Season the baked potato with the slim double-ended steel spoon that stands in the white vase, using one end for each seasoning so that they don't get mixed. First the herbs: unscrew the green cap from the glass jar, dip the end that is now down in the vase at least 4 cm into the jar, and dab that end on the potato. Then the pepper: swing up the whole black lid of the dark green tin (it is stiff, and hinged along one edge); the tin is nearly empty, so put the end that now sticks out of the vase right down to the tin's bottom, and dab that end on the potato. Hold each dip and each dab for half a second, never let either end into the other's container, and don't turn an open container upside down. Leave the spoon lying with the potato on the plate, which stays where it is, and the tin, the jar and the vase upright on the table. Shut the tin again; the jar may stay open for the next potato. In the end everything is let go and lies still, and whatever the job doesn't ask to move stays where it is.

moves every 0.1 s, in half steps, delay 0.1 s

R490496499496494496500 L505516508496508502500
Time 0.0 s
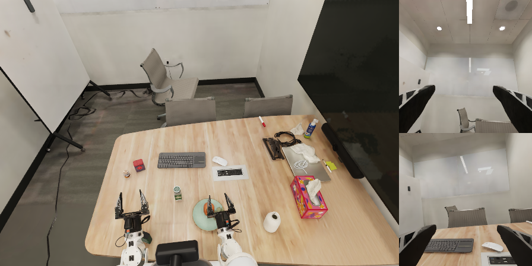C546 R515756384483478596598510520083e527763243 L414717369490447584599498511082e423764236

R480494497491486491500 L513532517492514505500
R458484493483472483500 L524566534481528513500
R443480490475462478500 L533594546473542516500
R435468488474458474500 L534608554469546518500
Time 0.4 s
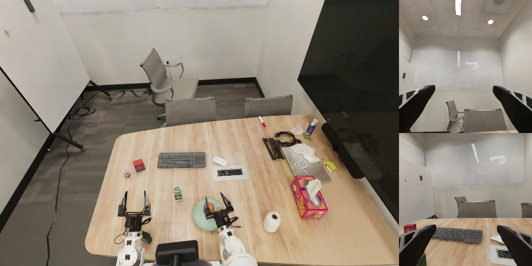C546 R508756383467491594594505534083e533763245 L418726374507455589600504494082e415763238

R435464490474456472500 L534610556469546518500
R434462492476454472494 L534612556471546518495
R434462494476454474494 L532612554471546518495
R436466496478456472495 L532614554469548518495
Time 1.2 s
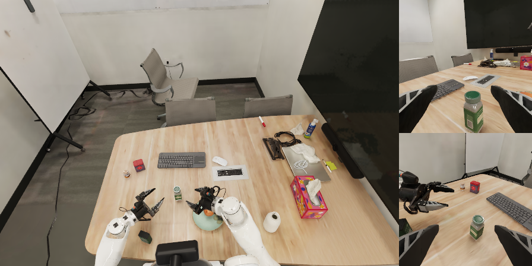C546 R479748378425545548553498585076e566759295 L436772395574504567567508426076e386760272

R456512521489456451500e548322674 L526606554473538514500
R460518529493456449500e496342654 L527592542481526511500
R462520535498454448500e457360637 L524576534490512505500
R465524542506456448500e434372618 L519556517494504502500
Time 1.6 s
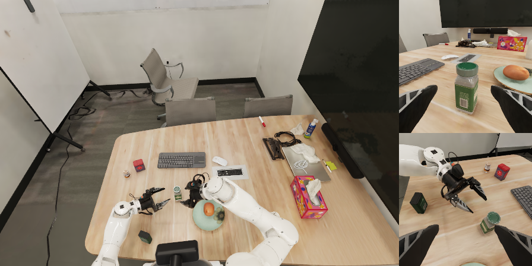C546 R470751380432570520522494597076e575730326 L443791404587520546547501412076e390759296

R469526544509460451500 L511534511
R475536542509462453500 L502516504
R477538545513462453500 L502506502
R481542547515462453500
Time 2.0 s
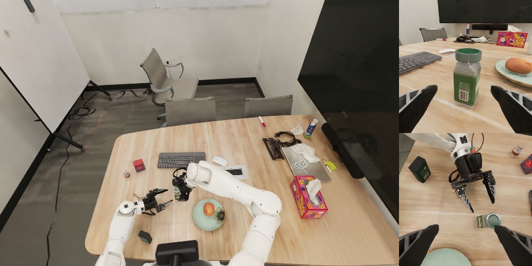C546 R463758387456589507488487598076e558709345 L445797406587521545546499411076e394759301

R481542547515462453500
R485544549517464455500
R485546549517462455500
R485546547517462455500
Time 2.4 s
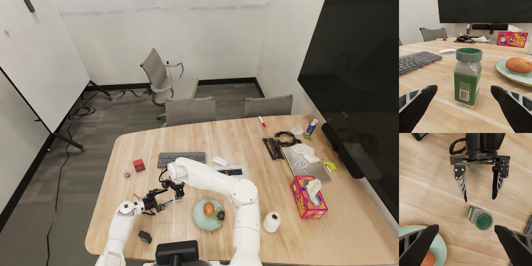C546 R459767396485598509456485588076e536699352 L445798406587521545546499411076e394759301

R483546547517464455500
R485544545517466455500e377500484
R485542543515466457500e379512474
R492528536512476469500
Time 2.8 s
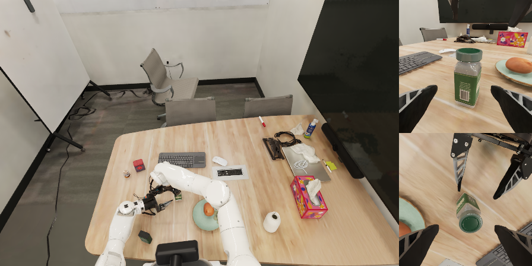C546 R455777405512597520429494571076e512698350 L445798406587521545546499411076e394759301

R497520522507486482500
R501510510503494492500
R502504502
hold
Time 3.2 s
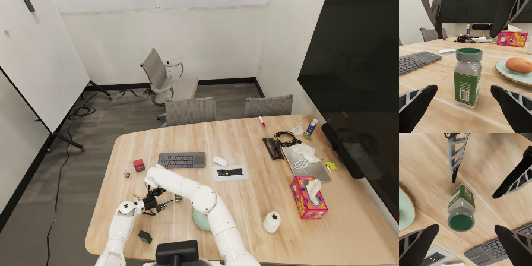C546 R454780409521594526423500563076e501701347 L445798406587521545546499411076e394759301

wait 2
R506512502500500498492 L518506507500500500494
R512522505500500500492 L537512515500500500494
R514530505500500500491 L547516517500500500494
R518530505500500500495 L545518517
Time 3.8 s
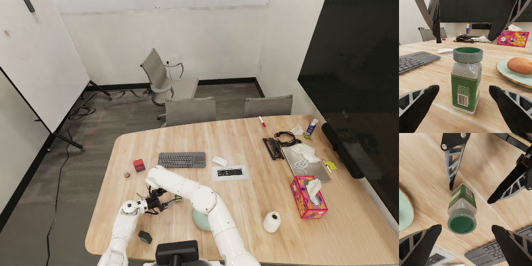C546 R455783410522594526423500563068e502702347 L450799408587521545546500411071e397759303

R514528505500500500494 L541516515
R514522505 L535514514500498500500
R508516505 L521508509
R506510504 L512504505
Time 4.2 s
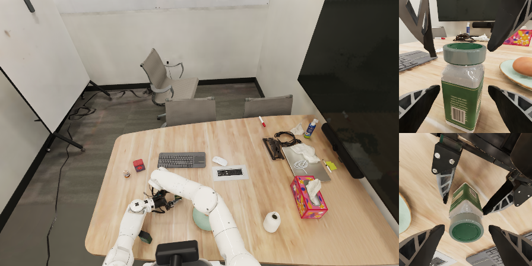C546 R458788411522594526423500563061e503704348 L458802411587521545546500411069e402760307

R504504502500500500474 L504502502500500500462
R502502500500500500474 L502502502500500500462
R502500500500500500486 L500502500500500500475
R500500500500500500492 L498500500500500500480
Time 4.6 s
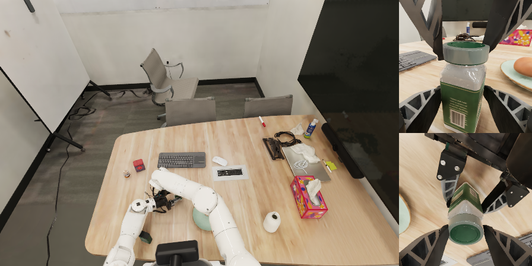C546 R458788411522594526423500563044e503705348 L459802411587521545546500411051e403760307

R500500500500500500492 L498500500500500500480
R500500500500500500492 L498502500500498500480
hold
hold
hold
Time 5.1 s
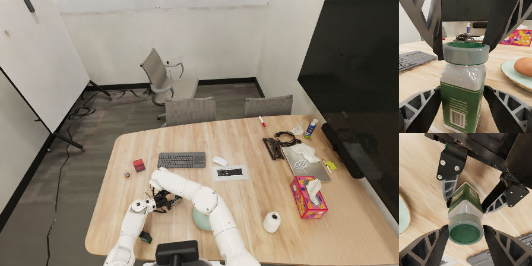C546 R458788411522594526422500563044e503705348 L459802411586521546547500412051e403760307

hold
R500500500500486500490
R500500500500474500490
R502500500500454500490
R502500500500438500490
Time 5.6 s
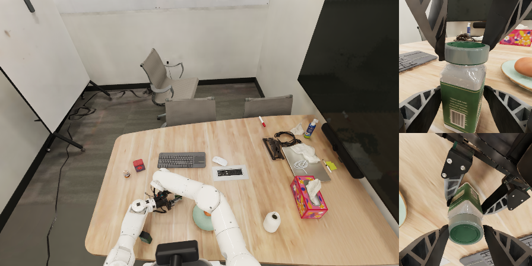C546 R458788411518594529414500552044e507703349 L459802411586521546547500412051e403760307

R502500498500434500490
R502500496500434500490
R502500496500434500490
R504500496500436498490
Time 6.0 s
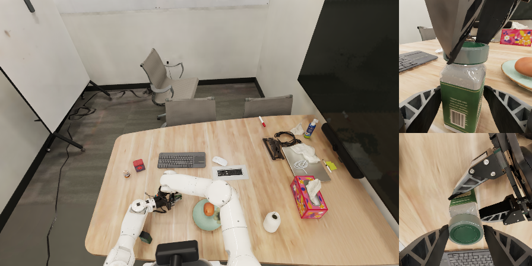C546 R457788411501594535400499506044e518697352 L459802411586521546547500412051e403760307

R504500498500436498490
R504500498498436498490e542494501
R506500498498436500490e540500501
R506500498498438500490
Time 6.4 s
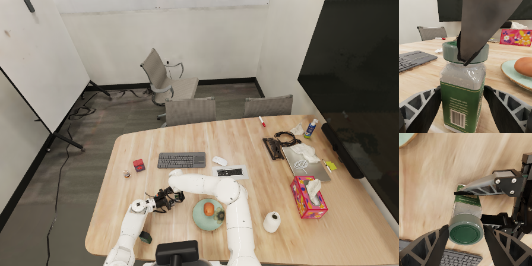C546 R457788411485594531409500458044e526694352 L459802411586521546547500412051e403760307

R506500500500438500490
R506500500500438498490
R506492500500466498490
R508486503500492498490
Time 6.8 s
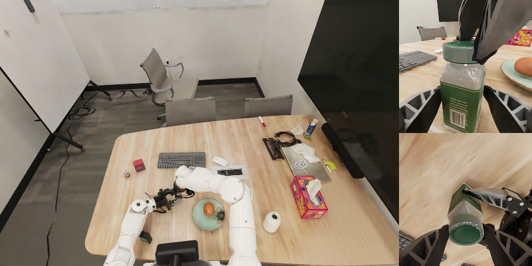C546 R457788411473594522436500424044e530693352 L459802411586521546547500412051e403760307

R506490502
R506496502
R506500500
R506500500
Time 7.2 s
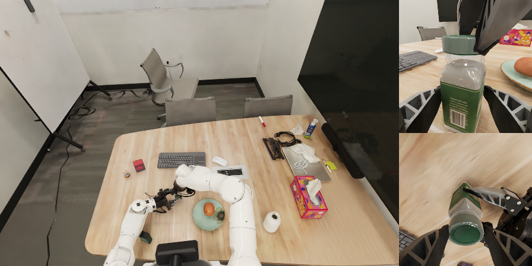C546 R457787411473594522437500422044e531692352 L459802411586521546547500412051e403760307

R506500502
R506500500
R506502500
R506502502
R504488502 L498500500500500500522
R504474500 L498500500500500500522
R531464520 L500498500500500500517
R557462540 L504494502
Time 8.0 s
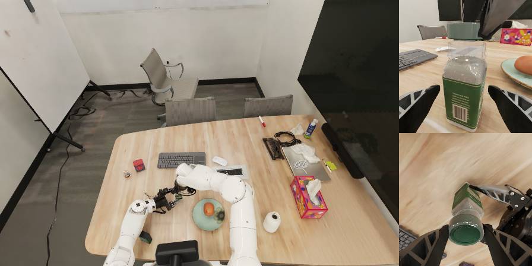C546 R459784411474594521437500422044e532691352 L459803411586521546547500412070e403761307

R580502556 L492488495
R580540556 L481484489
R550590529e493548508 L454472475500502502500
R519616511e477568508 L436462466498502504500
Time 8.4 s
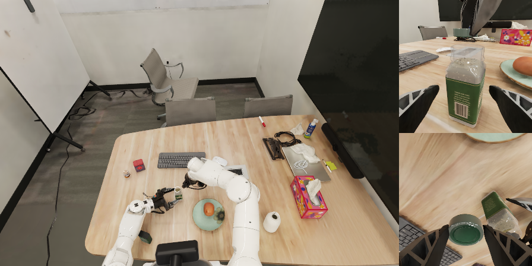C546 R474787421474594522437501422044e536693351 L455801409586522546547500412071e399760304

R496618494 L430452465488500525488
R496606496 L440448462477500545488
R492570495 L454436469476504553481
R494544496 L464444471476504553487
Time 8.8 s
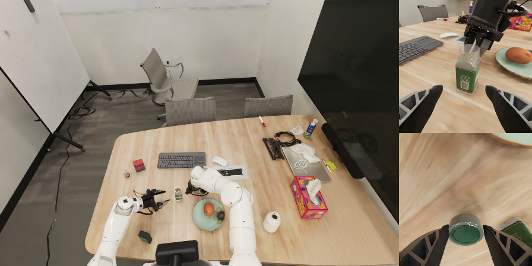C546 R476808422474594522437501423044e532705352 L440794402578547542548498412058e385754297

R492518499 L468446476477504551483
R492510499 L466452476477504549489
R490502499500500502521 L477464486486502535490
R490500499500500502521 L487476491491502521495
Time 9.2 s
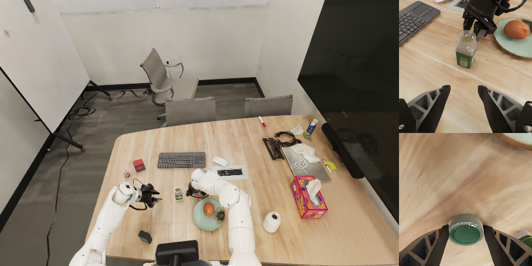C546 R476812422474594522436501423046e530709352 L432785397556577530547500412038e377743302

R490500497500500502514 L496490494493502510500
R490500497 L498494500
R490500497
R490498497
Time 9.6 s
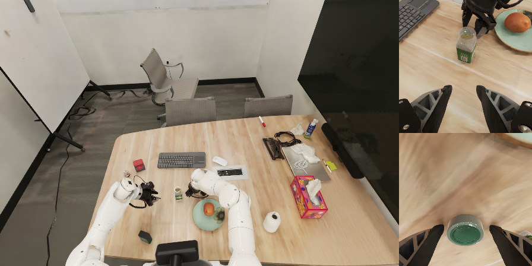C546 R476813422474594522436501423063e530709352 L431782396551582527547500412035e376740304

R494498500
hold
hold
hold
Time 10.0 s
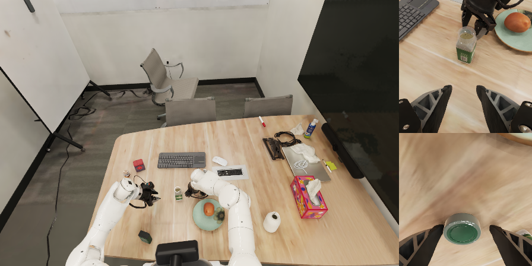C546 R475812421474594522436500423063e531708352 L431782396551582527547500412035e376740304

hold
R500480500
R500462500
R519434493497510512500
R533418482493518522500
R552436473490528533492
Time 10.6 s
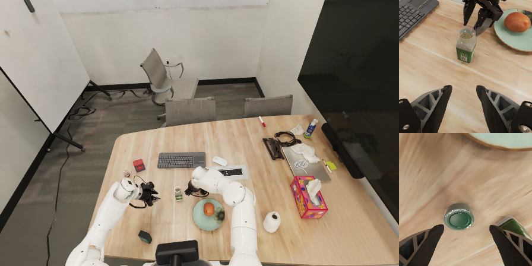C546 R477804420469593521433495426063e538703351 L431783396551582526547500412035e376740304

R555462462487534543492
R567482452485538545490
R563482454485536545494
R561484452483536547492
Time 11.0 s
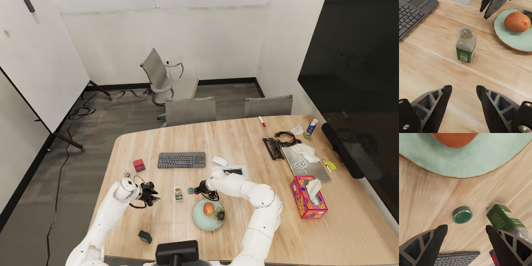C546 R489795413448582524423466446052e562700344 L431783396551582526547500412035e376740304

R563486452483536547495e599532425
R563486452483536545493e590532418
R563486454483538545495
R561486454485538545494
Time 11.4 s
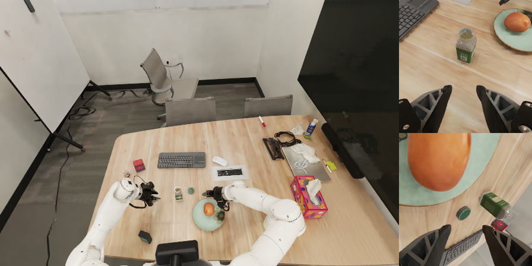C546 R501792404430564532429436472043e581705329 L431783396551582526547500412035e376740304

R563486454485538545500
R565488452483536545500
R565488452483536545500
R567490452483538545500
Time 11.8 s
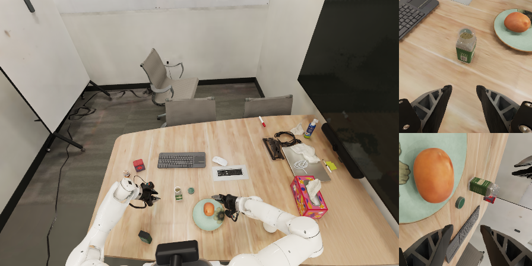C546 R514787396422542547451413497039e592708313 L431783396551582526547500412035e376740304

R566492450483538545500
R566492450483536545495
R566492450483536545495
R566492450481536545500
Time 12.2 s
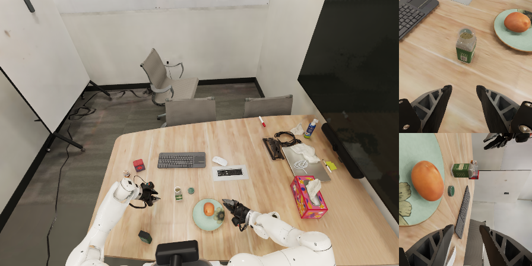C546 R527783388427522564485402516035e597709300 L431783396551582526547500412035e376740304

R564492450481536545500
R566490450483536545500
R564492450483536545500
R564492450483536545500
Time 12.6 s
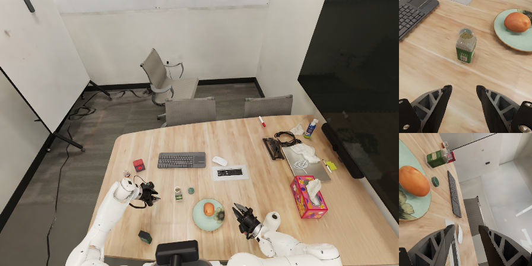C546 R541780379441507581524406526034e599707291 L431783396551582526547500412035e376740304

R564490450483536545500
R565490452481536545500
R563488452483536545500
R563486452485536545500
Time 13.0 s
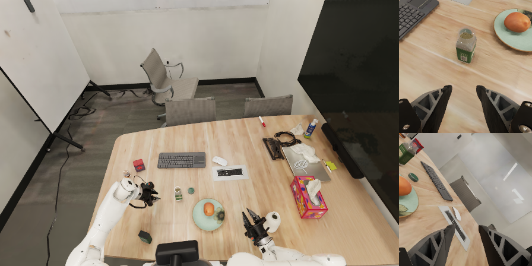C546 R555777370464502593560424524034e600704283 L431783396551582526547500412035e376740304

R563488452483536547500e500468468
R563486452483538547500e498462468
R561486452483536545500
R563486454485536545500
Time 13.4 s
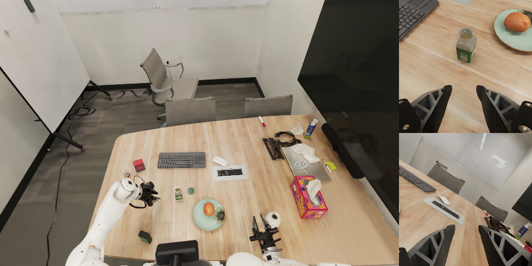C546 R569774361490505599587451511034e599698275 L431783396551582526547500412035e376740304

R563484454485536545500
R561482456485536545500
R561482458487536545500
R556494480489532537500
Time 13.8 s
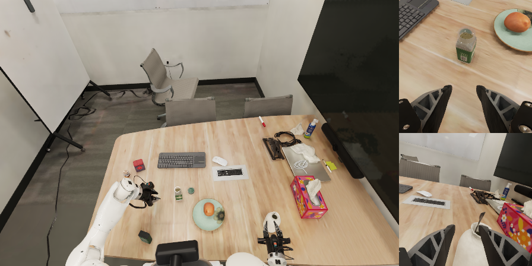C546 R583771352514517598598483489034e597688266 L431783396551582526547500412035e376740304

R552508502490526531500
R529512518497512518500
R512510525e503522490
R503508516e501520486
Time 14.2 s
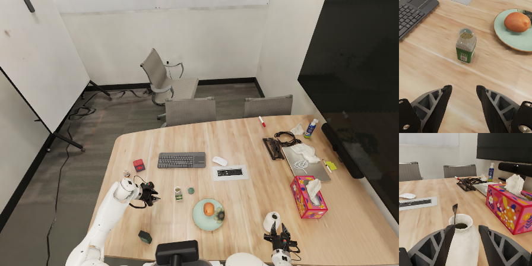C546 R591773352524526593597500475034e595684265 L431783396551582526547500412035e376740304

R502498506
hold
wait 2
R481504511501502508500
R462508522503506516500
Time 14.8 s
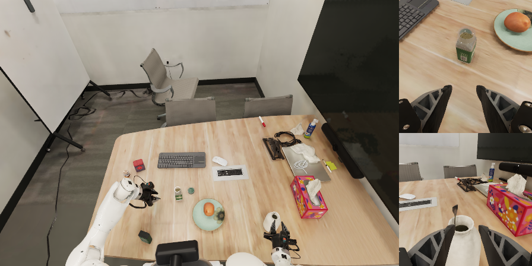C546 R591774354524526594597501475034e596687264 L431783396551582526547500412035e376740304

R471510536503502512495
R497510544502500504495
R511508549502500500492e507528511
R509508549502498500494e505528510
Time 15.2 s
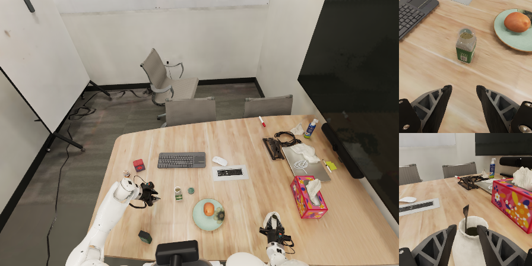C546 R588776361525527593596507473028e598691268 L431783396551582526547500412035e376740304

R508506535502500500495
R505502520
R501500510500500500477
R502498506500500500477
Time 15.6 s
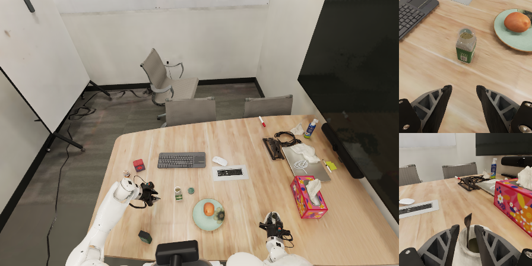C546 R590778367524526593596508473016e598695269 L431783396551582526547500412035e376740304

R500498504502498500490
R498498502502498500494
R498500502500500500494
R498500500500500500494
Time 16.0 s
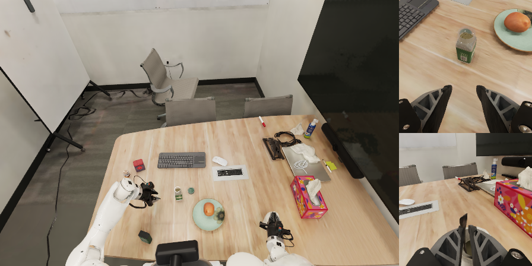C546 R590778367524526593596508473007e598695269 L431783396551582526547500412035e376740304

hold
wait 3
R502486500
R506474500
R510438501
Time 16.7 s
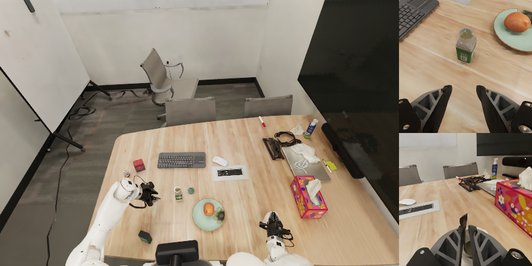C546 R590776367524526594596508474007e598693267 L431783396551582526547500412035e376740304

R508410503
R500386504
R490380505
R487372507
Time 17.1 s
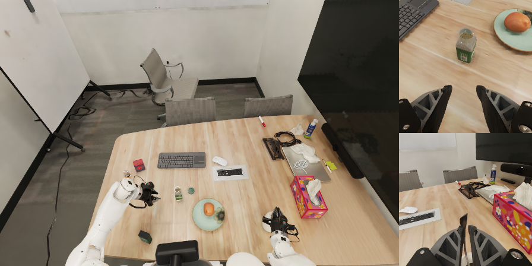C546 R590759367524527593596508473007e592685254 L431783396551582526547500412035e376740304

R489368507
R458402525502476500494e462462463
R425434543502454502494e486476497
R415478548498446502494
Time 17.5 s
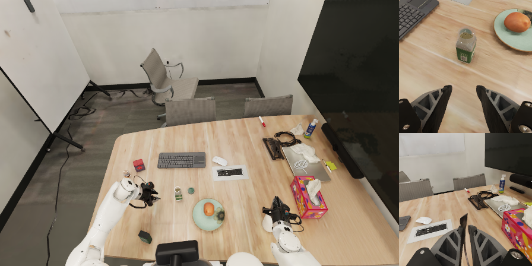C546 R582738371512527596598510485007e584678244 L431783396551582526547500412035e376740304

R412498552498442502494
R402510554496440504494
R400510555496442504494
R394508555498450504494
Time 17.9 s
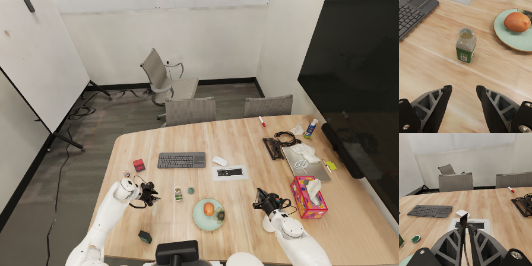C546 R561737381469529591595513528007e591681254 L431783396551582526547500412035e376740304

R390508555498458504494
R384508550498468504494
R382506548498476504494
R381506544498482504494
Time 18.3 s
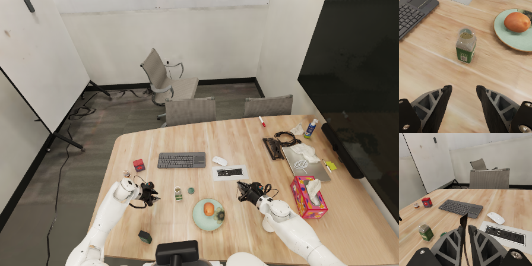C546 R538739391445529578583516553007e598692272 L431783396551582526547500412035e376740304

R379504542498488504494
R377502540500494506494
R375500540500498506494
R373504536
